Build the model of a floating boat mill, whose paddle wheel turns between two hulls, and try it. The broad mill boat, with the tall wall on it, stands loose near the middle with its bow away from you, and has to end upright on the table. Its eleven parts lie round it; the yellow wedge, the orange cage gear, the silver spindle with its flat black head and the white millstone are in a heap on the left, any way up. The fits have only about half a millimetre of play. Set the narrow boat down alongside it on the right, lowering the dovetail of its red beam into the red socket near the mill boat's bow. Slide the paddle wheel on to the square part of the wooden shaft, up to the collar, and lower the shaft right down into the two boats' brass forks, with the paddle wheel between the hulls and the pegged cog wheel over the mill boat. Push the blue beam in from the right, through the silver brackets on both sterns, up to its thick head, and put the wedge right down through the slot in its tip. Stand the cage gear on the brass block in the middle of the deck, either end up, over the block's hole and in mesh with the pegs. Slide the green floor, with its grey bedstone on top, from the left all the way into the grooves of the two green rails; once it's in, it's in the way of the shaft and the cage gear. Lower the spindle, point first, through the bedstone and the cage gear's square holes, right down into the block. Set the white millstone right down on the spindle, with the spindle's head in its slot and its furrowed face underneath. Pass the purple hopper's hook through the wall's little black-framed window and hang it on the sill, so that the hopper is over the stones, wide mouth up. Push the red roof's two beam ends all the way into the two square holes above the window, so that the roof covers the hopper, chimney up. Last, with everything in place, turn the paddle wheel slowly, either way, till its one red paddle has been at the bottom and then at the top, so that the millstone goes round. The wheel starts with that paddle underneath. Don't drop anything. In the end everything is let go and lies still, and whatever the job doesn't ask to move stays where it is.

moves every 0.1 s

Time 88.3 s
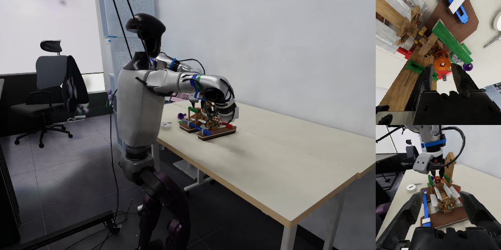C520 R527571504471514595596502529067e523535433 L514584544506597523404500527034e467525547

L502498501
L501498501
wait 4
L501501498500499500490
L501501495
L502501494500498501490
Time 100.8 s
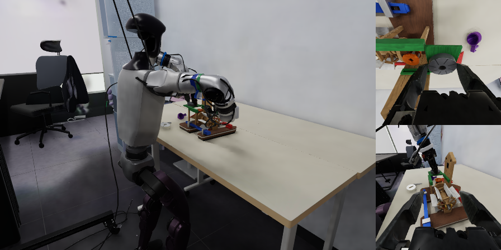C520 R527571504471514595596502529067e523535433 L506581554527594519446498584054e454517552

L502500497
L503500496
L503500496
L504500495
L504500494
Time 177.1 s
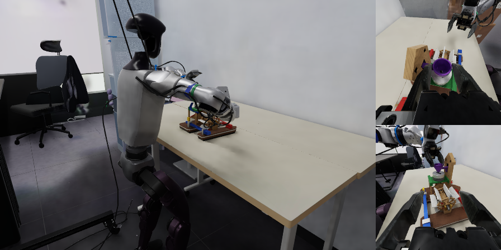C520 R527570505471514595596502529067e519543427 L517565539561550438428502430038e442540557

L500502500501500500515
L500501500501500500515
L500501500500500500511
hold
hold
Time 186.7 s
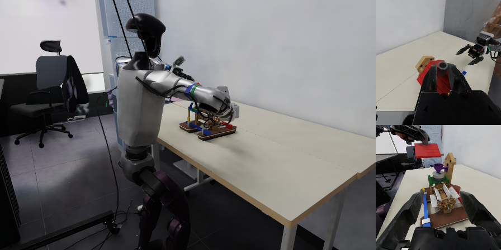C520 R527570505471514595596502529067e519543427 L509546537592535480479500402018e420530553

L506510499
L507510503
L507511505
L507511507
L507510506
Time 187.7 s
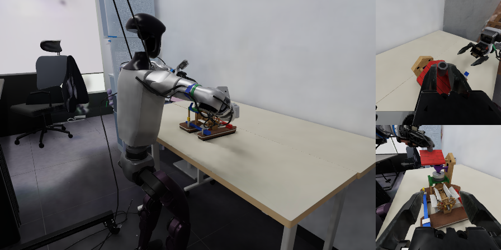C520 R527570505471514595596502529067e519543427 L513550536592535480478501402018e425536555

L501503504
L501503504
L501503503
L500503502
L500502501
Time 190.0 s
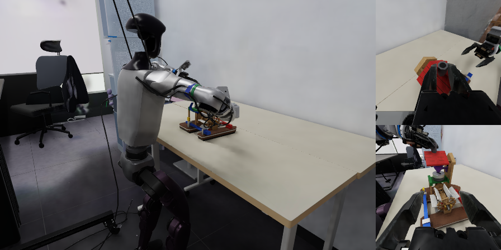C520 R527570505471514595596502529067e519543427 L516551538592536481480501402018e428538556

L505499504
L505500504
L505500504
L505500504
L505500503
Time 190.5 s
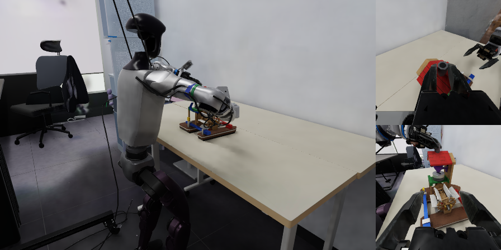C520 R527570505471514595596502529067e519543427 L518551540592535481480501402018e430539557

L505500503
L504499503
L502499502
hold
hold
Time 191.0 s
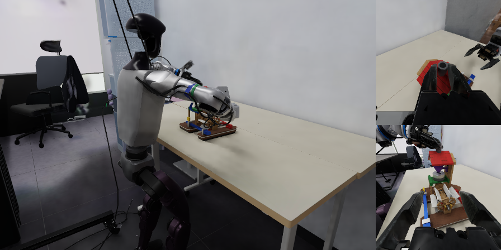C520 R527570505471514595596502529067e519543427 L519551540591536481479501402018e431539557

hold
L500500500500500500520
L500500500500500500520
L500499500500501499514
hold
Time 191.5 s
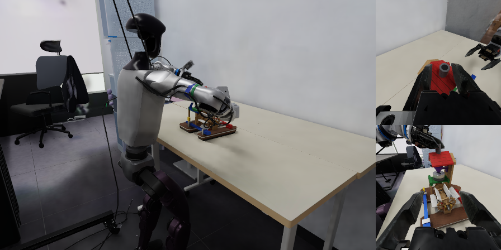C520 R527570505471514595596502529067e519543427 L519551541592535481479502402036e431539557

hold
hold
hold
hold
hold
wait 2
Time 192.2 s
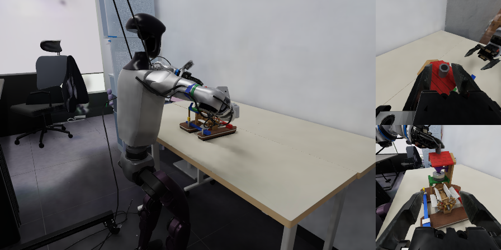C520 R527570505471514595596502529067e519543427 L519551540592535480479501402036e430538556

R499507500496498498460 L491494502
R497515500491496495460 L482488503
R496523499485494493460 L476483502
R495528499481492492466 L476480499
R496528498481493492478 L480471500
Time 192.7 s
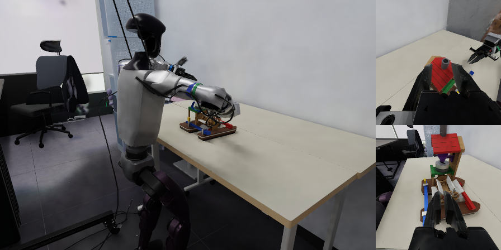C520 R526576505466532588593499537002e521542429 L511545544592536483480503402036e422532554

R496527497482493493500 L484463500498502499500
R496523497485495495500 L489466501
R496520498487494495500 L488468504497500501500
R496520498487495495500 L487467506497499501500
R496520499486494495500 L485464508497499501500
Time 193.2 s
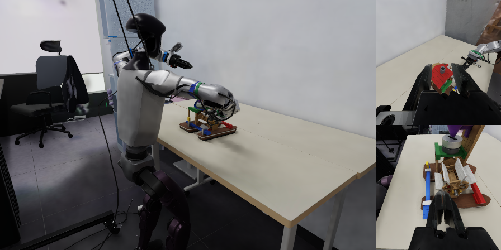C520 R524585504462553576589499545000e523541432 L505528545592534482479505402036e418524550

R497521498486494494500 L479482512497499502500e486484485
R496521498486494494500 L473500516497500503500e474464463
R498515497490496496500 L480524513497500503500
R499508498494499498500 L494529500497503500500
R499502499 L500520494498504494500
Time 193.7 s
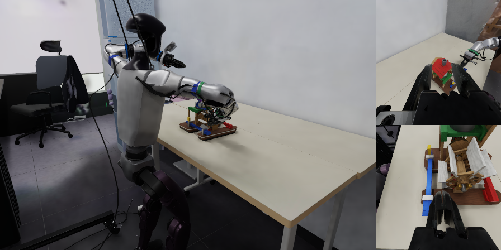C520 R523591503461565565587502550000e524541435 L498531549591536481479503402036e411515541

L498528503
L497525505e498508504
L498521504e498509505
L498519504
L497521505498498503500
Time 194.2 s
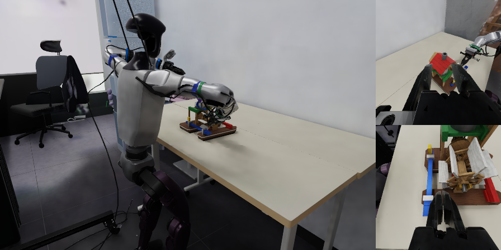C520 R523591503461566564586502550000e524541436 L497539549592535480478503403036e410516541

L498515504
L499513503
L499512503
L499512503
L499510503
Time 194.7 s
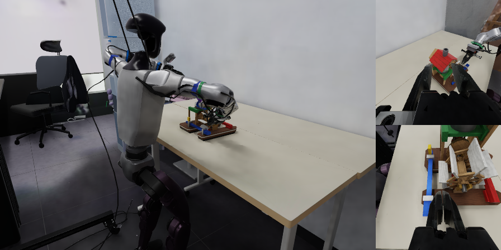C520 R523591503461566564586502550000e524541436 L497543549592535480478503403036e411517542

L499508502
L499505502
L499505502
L499504502
L500504502
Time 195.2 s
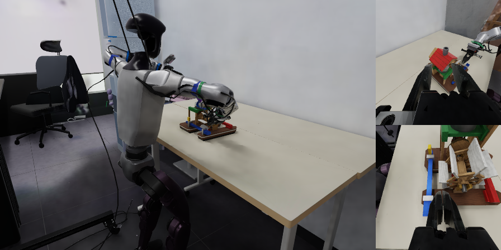C520 R523591503461566564586502550000e524541436 L496544549592535480478503402036e411517542

L500503502
L500502502
L499501502
L500501501
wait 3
R498507507
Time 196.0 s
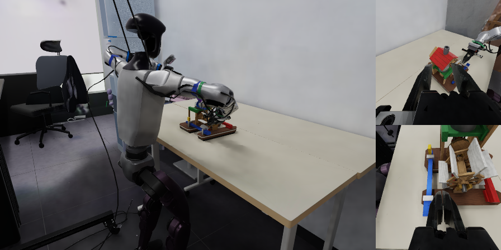C520 R523591504461566564586502550000e524541436 L496545550591535481479502402036e411517542

R495514514500500499500
R495516514
R496514511
R497509507
R497507505501501501500
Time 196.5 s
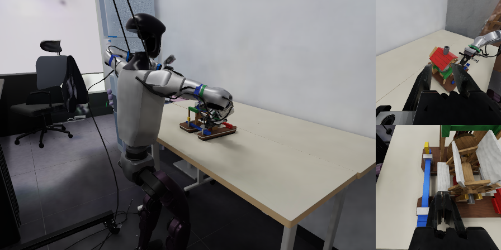C520 R521596509462566565586501550000e525545440 L497545550591535481479502402036e411517542

R498502502502501502500
R497498501503500503500
R497495501504499503500
R498494500504500503500
R499493501504500503500
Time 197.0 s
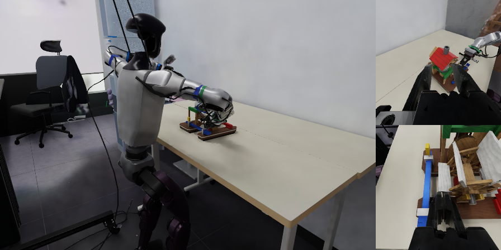C520 R520596509461563567586501550000e525546439 L497545550591535481479502402036e411517542

R498493501504500503500
R498493501505500503500
R499493501505500503500
R499492501505500504500
R499492501504500504500
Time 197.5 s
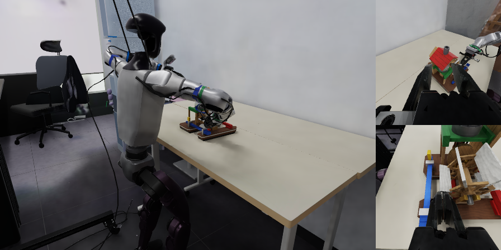C520 R520594509458558570586501551000e524546438 L497545550591535481479502402036e411517542

R499493501504500503500
R499493501505500503500
R500493502505501503500
R500492502505501503500
R501492502504501503500
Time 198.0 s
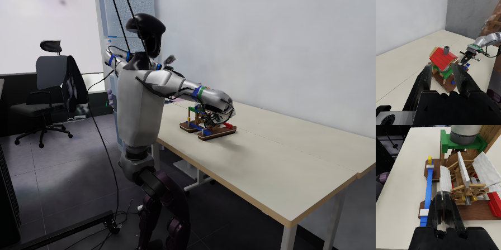C520 R520592509457554573586501550000e524546437 L497545550591535481479502402036e411517542

R500491502504500504500
R502490502504502503500
R503488503504503502500
R503487504503503502500
R503487505503503502500
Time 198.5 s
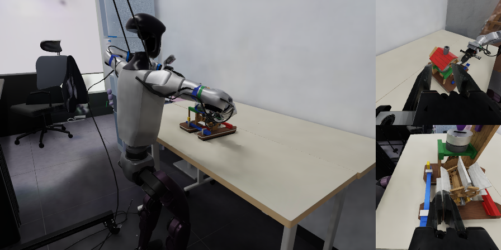C520 R521588509458550575588501548000e524545436 L497545550591535481479502402036e411517542

R505487506503504502500
R505487506503504502500
R507488506503504502500
R507488506503503501500
R508489507502504501500
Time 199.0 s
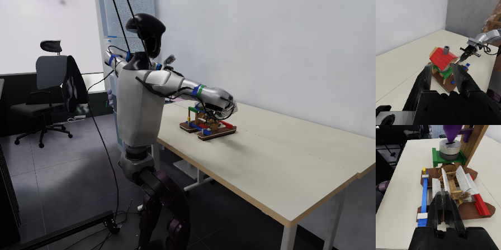C520 R523584511461548578590501544000e524544436 L497545550591535481479502402036e411517542

R509490507502504501500
R510491507502504502500
R511492507503504502500
R510493508503504502500
R510493508503503501500
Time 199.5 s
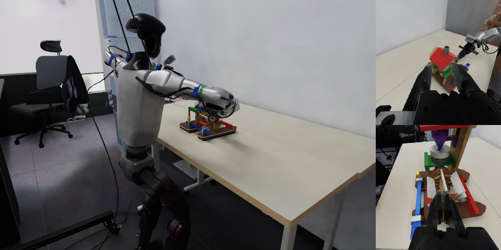C520 R527582513465546581592501539000e525544438 L497545550591535481479502402036e411517542

R510494508503503501500
R510495508503503502500
R510496508503503502500
R511496508503504501500
R511496508503504501500
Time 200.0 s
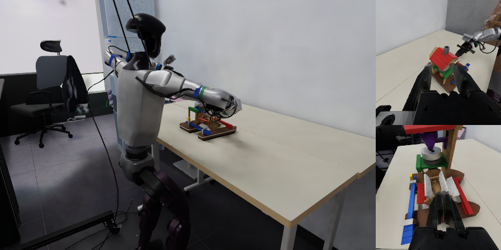C520 R531583516468545583594502535000e525546440 L497545550591535481479502402036e411517542

R510497508503504501500
R511498508503504501500
R511499508503504501500
R511500507503504501500
R510502507503503500500
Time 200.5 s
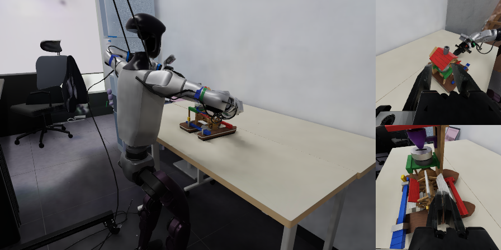C520 R535584519472543586595502530000e525548443 L497545550591535481479502402036e411517542

R509503507503503500500
R509504506503504500500
R509505504503504500500
R509506504503504500500
R508507504502504500500
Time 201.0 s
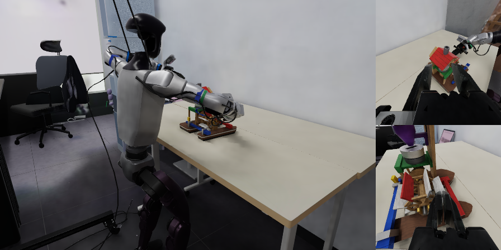C520 R538587521476540588597502526000e525551445 L497545550591535481479502402036e411517542

R507508504502504500500
R506509503501504500500
R505509502501503500500
R503510502
R502510501
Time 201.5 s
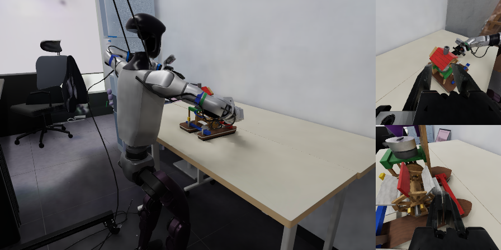C520 R540591522480539590598502521000e524554447 L497545550591535481479502402036e411517542

R501511500
R500511499
R500504497
R501497494
R501492487
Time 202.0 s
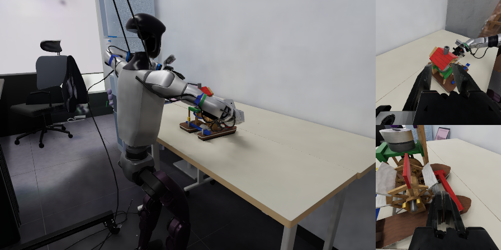C520 R541593520481540590598500521000e524555447 L497545550591535481479502402036e411517542

R501490483
R502484480501499502540
R501478481502499502540e498491479
R501475480502499502534e497489478
R501474481502499502514
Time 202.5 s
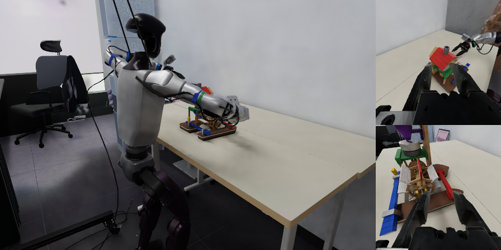C520 R543586510480540589598501521042e523550439 L497545550591535481479502402036e411517542

R501481489
R498490497
R498496501
R499498500
hold
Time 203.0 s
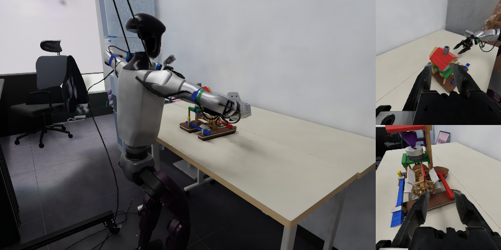C520 R543583509479539590598501522044e523548437 L497545550591535481479502402036e411517542

hold
hold
hold
hold
hold
L508495509
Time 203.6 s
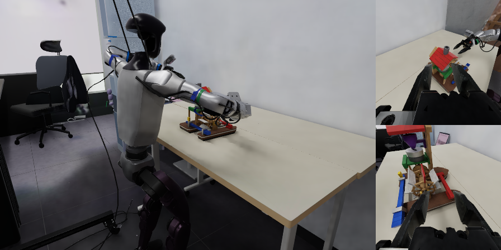C520 R543582509479539590598502522044e523548436 L497545550591535480479501402036e412518543

L516491517
L527487521501500499500
L532485521503500498500
L526488516504500498500
L516494499504499498500
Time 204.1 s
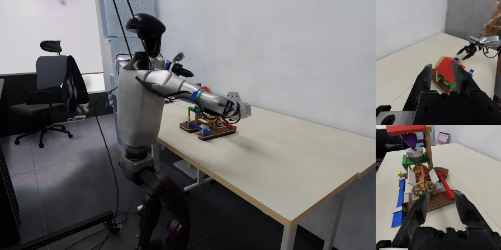C520 R543582509479539590598502522044e523548436 L508542555591534478476500403036e420527552

L511500480504500498500
L509501470503502497500
L508501465501503497500
L506501467501502497500
L504500474501502497500
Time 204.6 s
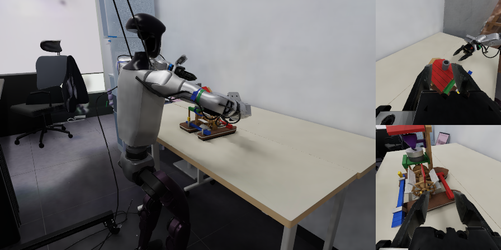C520 R543582509479539590598502522044e523548436 L511545544591534477475503403036e422528553

L507503485501502497500
L511507494
L513509497
L511509501503499499500
L507505502503499499500
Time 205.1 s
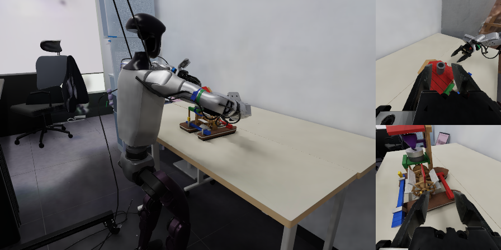C520 R543582509479539590598502522044e523548436 L515548540592532475473503404036e426532555

L505503501
L505503501
L506504499
L506504500
L506503500
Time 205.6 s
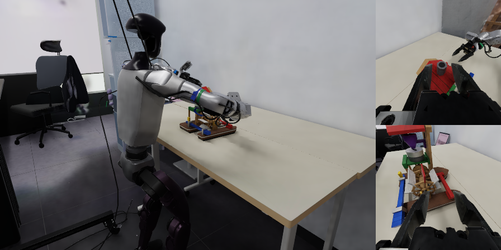C520 R543582509479539590598502522044e523548436 L518551540591532476473503404036e428534556

L505502500
L504500500
L502498501
L501497500502500499472
L501496500502500499472
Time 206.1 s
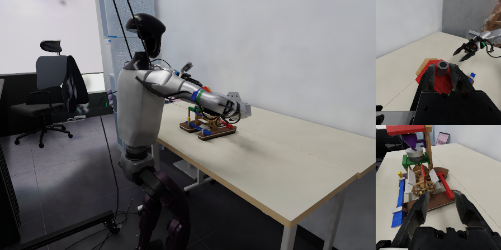C520 R543582509479539590598502522044e523548436 L518552540592533476474503404022e429535556

L501496500502500499483
L501497500501500499491
L501497500501500499491
L501497500501500499491
L501497500
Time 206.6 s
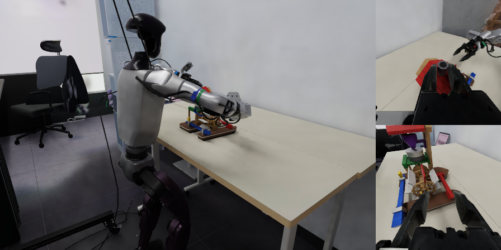C520 R543582509479539590598502522044e523548436 L519552540591533477474504404018e429535556

L500497500
L500497500
L501498500
L501498501
L500498501
L500498500
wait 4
L500498499
L501498499499500500490
hold
L501498500498498501490
L501499499
